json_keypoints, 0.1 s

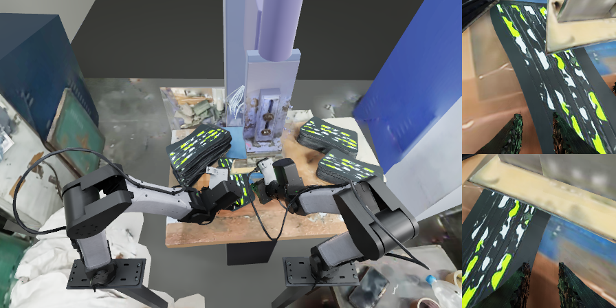R 273 -138 17, 52 50 -69, 55 -82 -18, 25. L 248 -31 30, 68 -25 -69, -18 -97 17, 26. Camera -176 -43 853, 57 -1 -82, -1 -100 0
{"right": {"points": [210.9, -198.1, 99.9, 261.1, -119.6, 21.1, 285.5, -156.1, 12.9]}, "left": {"points": [166.8, -1.1, 113.2, 244.2, -52.8, 34.1, 252.5, -8.4, 26.5]}}

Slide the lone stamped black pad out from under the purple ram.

{"right": {"points": [209.1, -197.8, 93.8, 256.4, -116.9, 15.6, 281.9, -151.8, 7.4]}, "left": {"points": [164.4, 2.3, 109.5, 238.5, -52.1, 29.2, 247.9, -9.2, 21.2]}}
